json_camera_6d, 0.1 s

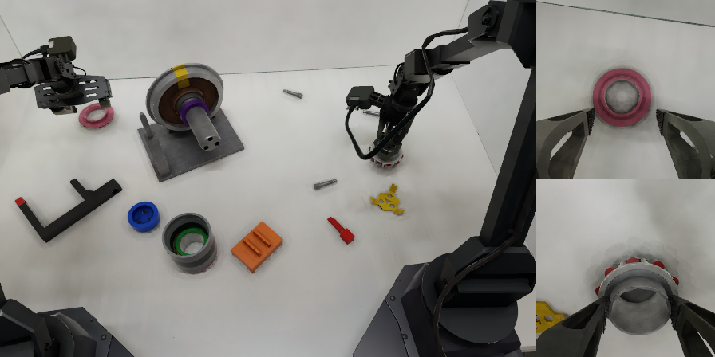R 269 -72 862, 1 57 82, 46 -73 50, 49. L -423 -170 911, -9 14 99, 98 -17 12, 67. Camera 715, -1 -56 -83
{"right": {"position": [0.269, -0.072, 0.862], "rotation": [-0.887, -0.374, 0.271, 0.461, -0.733, 0.500], "gripper": 0.049}, "left": {"position": [-0.423, -0.170, 0.911], "rotation": [-0.188, -0.975, 0.117, 0.978, -0.175, 0.116], "gripper": 0.067}}

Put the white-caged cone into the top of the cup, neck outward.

{"right": {"position": [0.269, -0.087, 0.841], "rotation": [-0.888, -0.374, 0.269, 0.460, -0.736, 0.497], "gripper": 0.007}, "left": {"position": [-0.423, -0.170, 0.911], "rotation": [-0.188, -0.975, 0.116, 0.978, -0.175, 0.117], "gripper": 0.067}}
